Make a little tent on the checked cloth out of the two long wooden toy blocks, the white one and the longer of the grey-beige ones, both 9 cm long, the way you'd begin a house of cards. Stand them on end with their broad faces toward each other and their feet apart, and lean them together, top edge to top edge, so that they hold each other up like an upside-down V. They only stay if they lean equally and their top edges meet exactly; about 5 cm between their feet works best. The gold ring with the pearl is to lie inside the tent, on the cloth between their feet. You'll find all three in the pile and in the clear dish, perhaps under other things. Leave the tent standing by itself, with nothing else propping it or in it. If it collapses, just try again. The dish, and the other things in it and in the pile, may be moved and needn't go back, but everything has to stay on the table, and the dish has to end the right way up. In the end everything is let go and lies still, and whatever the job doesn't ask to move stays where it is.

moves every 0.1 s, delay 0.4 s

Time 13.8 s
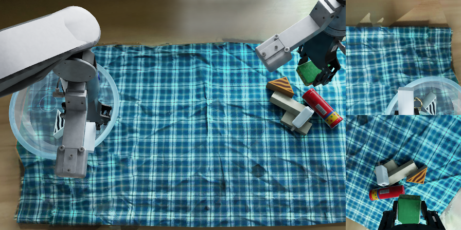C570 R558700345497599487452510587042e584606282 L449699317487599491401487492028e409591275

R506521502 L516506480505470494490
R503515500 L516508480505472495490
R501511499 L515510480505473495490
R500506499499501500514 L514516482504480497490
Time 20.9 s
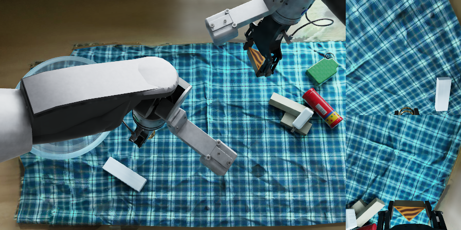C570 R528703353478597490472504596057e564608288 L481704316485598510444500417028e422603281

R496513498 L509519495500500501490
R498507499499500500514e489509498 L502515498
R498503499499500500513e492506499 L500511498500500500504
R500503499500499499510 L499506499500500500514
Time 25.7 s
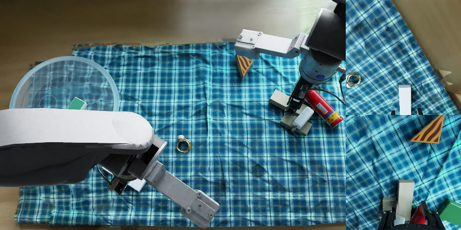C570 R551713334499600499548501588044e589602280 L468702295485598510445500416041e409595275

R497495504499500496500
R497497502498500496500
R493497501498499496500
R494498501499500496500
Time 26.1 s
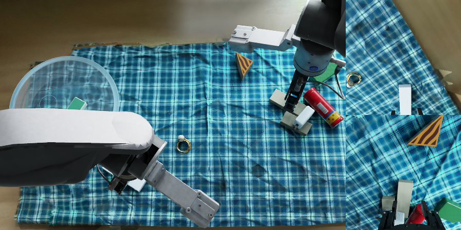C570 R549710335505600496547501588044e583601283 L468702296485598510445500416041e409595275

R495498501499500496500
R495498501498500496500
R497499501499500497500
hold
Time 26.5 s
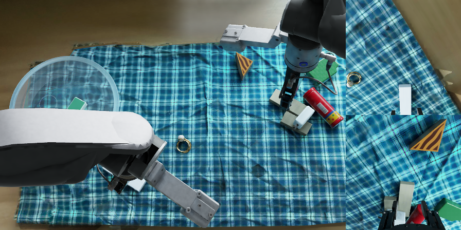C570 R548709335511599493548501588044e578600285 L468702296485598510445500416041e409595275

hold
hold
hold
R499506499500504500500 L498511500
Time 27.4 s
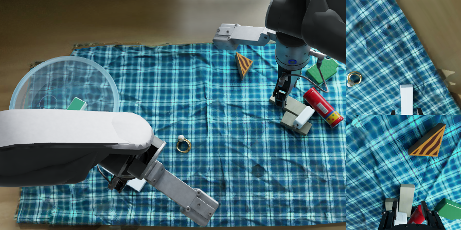C570 R546711335514599491553500585044e574601287 L467705297485598511446501416041e409597275

R502506501 L499510499
R501503502 L500506499
R500502500500501500472 L500505499
R500500500500501500472 L500506500
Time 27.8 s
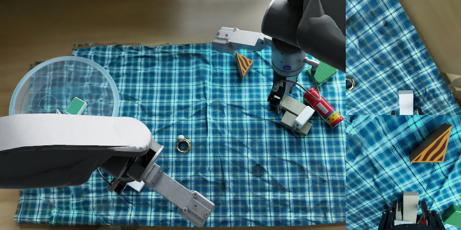C570 R545715334514599490556500583044e573604287 L466711297485598510445500416041e409601276

R500500500500500500482 L499507500
R499500501500500501489 L499507499
R499500501500500501489 L500506499
R500500501500500500489e497496501 L500504499499501500475
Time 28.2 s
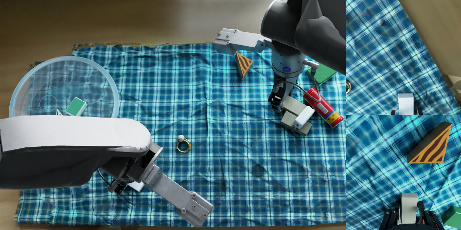C570 R546716334514599491556500583027e572605287 L466713297485598510445500416041e409602276

Re497496501 L500502499499501500475
L500501499500500500484
L500500499500500500490
L500500499500500500490
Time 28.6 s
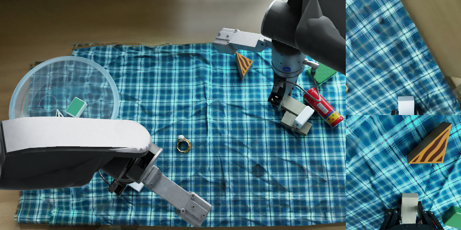C570 R546716334514599490557500582027e572605287 L466715297486599510445500417033e410603276

L500500499500500500490
hold
hold
hold
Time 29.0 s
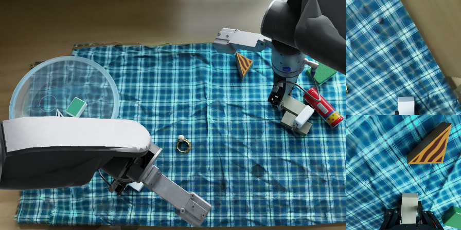C570 R546716334514599491556500583027e572604287 L466715297486598510445500417027e410603276

hold
R496498502 L501488500499499499490
R492497505 L501476501498499497490
R488497508 L506472508496496491490
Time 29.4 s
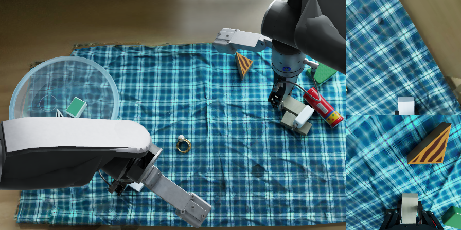C570 R546716334514599490556500583027e571604288 L466715297486598510445500417027e409602275

R487497509 L508475511493492486490
R487491509 L508481516490489480490
R488485508 L509486518489487475490
R488475506502498502490 L508489518490485474490
R488468503504497505490 L508490517490485474490
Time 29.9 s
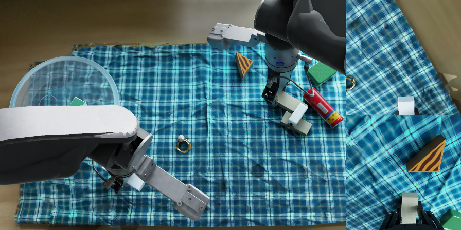C570 R541715337513599491556500583027e567603288 L468707297496600500449499414027e403601272

R485467495507494512490 L509490517491486473490e482525478
R482469490510492517490 L508491518493486473490e486527479
R480473482511490522490 L508491516494485472490
R478476479511488525490 L508491516495485472490
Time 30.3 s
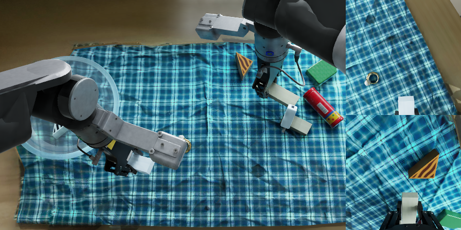C570 R536707339511599493554500584027e569600287 L472701303535593486466499406027e393605263

R480479476510487526490 L508495515496487474490
R480481476510487526490 L510499513497488476490
R480487475508488526490 L516507509498492484490
R479494474506488527490 L520514505499495490490
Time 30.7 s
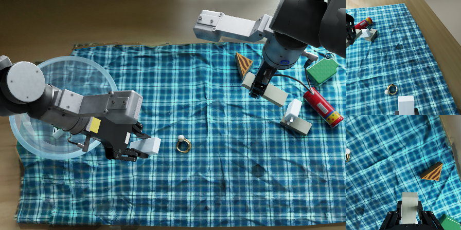C570 R527696334481598509541500591027e589594279 L477696309572569489485500401027e389615256

R480502472504488527490 L522516503500498494490e513523503
R481508471502488526490 L518519501e513520503
R480513474501489523490 L512510501
R480516477500491521490e496534501 L505502502
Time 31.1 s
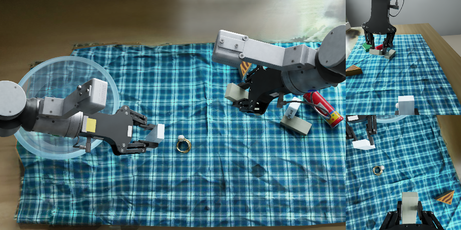C570 R517690325443581514521498598027e604597268 L483698313588548497497500400027e390624254

R476519483500493515490e490533506 L500498503
R475523489499496509490 L500498502
R476521494499498505490 L501498502
R481521497 L501498502
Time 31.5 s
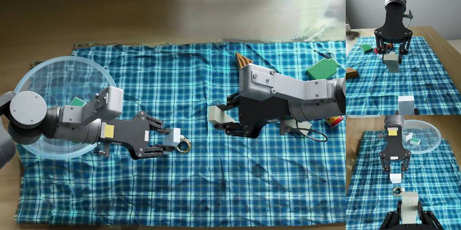C570 R507692315416554505505498600027e606607266 L487703313588547497497499400027e394629255

R489512499 L500499502
R496504499
hold
hold
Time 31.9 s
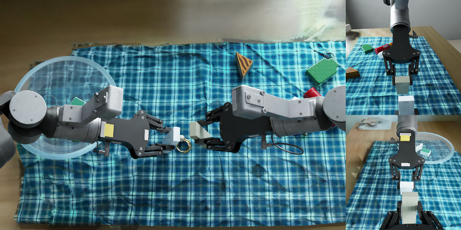C570 R498701313412547502501499600027e602616269 L487703313588547497497499400027e394629256

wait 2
R499500500 L501500500
R498502500 L502502500
R498503500 L503502501500499499490
R498503500 L503503501
R499502500 L501502500
hold
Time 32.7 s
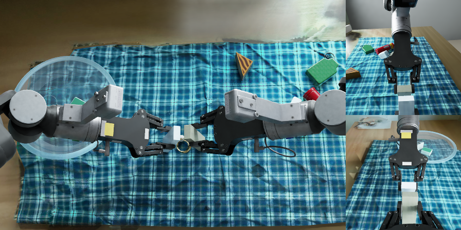C570 R497702312412547502501499600027e600618270 L488703313588547497497500400027e394629256

L500501500500500500514
L500501500500500500514
L500501500500500500511
hold
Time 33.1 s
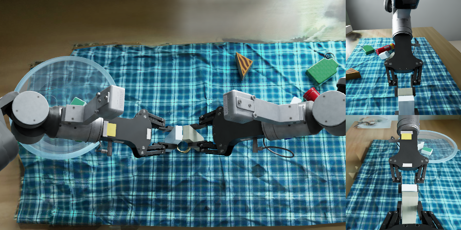C570 R497703313412547502501499600027e599618270 L489703313589546498498500400027e395630256

hold
hold
hold
hold
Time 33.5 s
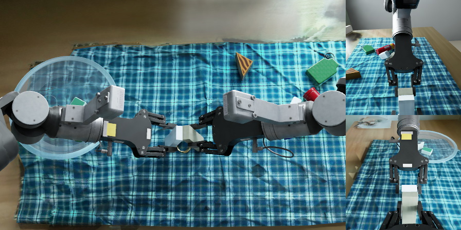C570 R497703313412547502501499600027e599618270 L488703314589546498498500400040e395630256

hold
hold
hold
R500500500500500500514
R500500500500500500513
R500500500500500500510
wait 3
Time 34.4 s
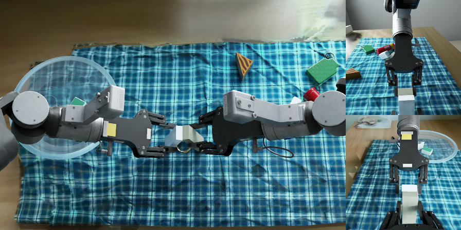C570 R497703312412547502501499600037e599618270 L489703314589546498498500400040e395630256

hold
R509495500500500500507 L490496500500500500506
R519491500500500500507 L480491500500500500506
R529486501500500500507 L471486502501499500507
R532484500 L469482503501499500505
R536480501 L465479502
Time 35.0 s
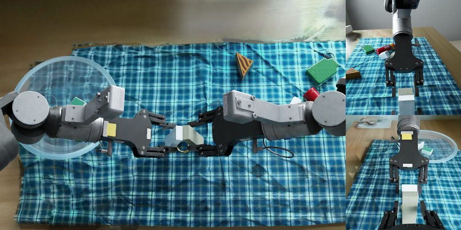C570 R497702312412547501501499600042e601617269 L488703313589546498497499400042e394629255

R539477501 L462476503
R541475502e523490473 L460474503
R541475502e522492471 L459474503
R524485502 L476483503e492495489
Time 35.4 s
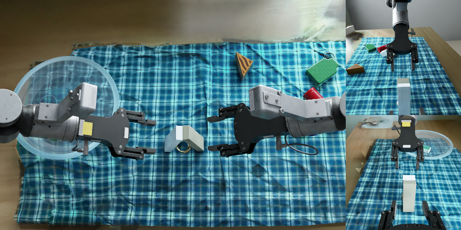C570 R510696312412547500500500600048e607613263 L475697313589546498498499400049e389625251

R508495501 L492494504e498501495
R500498499
hold
hold
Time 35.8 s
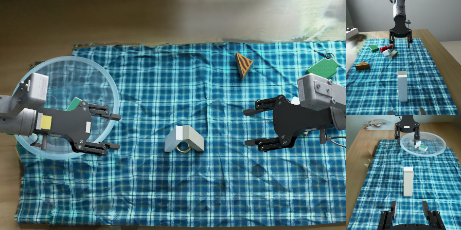C570 R524688312412547501501499600048e614610256 L461689314589546499498500400050e384621247

hold
hold
hold
hold
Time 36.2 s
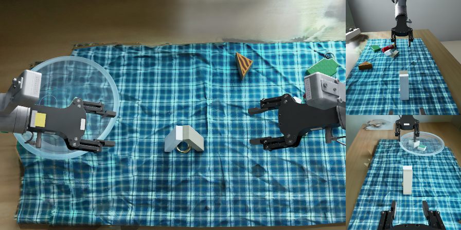C570 R524688312412547501501500600048e615610254 L461689314589546499499500400050e383621246

hold
hold
hold
hold
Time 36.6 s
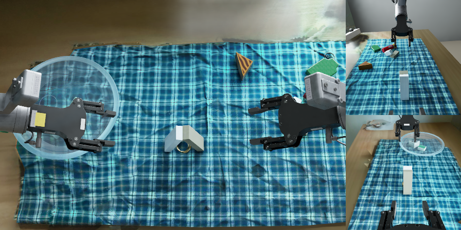C570 R524688312412547501501499600048e615610254 L461689314589546499499500400050e383621246

hold
hold
hold
hold
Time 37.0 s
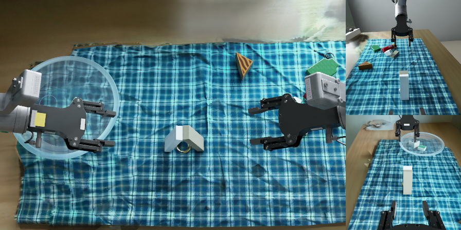C570 R524688312412547501501499600048e615610254 L461689314589546499499500400050e383621246

hold
hold
hold
hold
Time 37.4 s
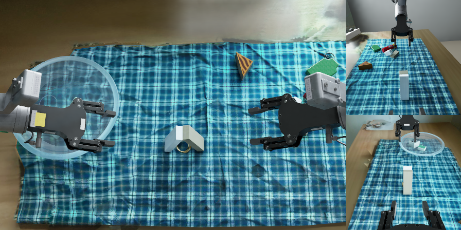C570 R524688312412547501501499600048e615610254 L461689314589546499499500400050e383621246

done
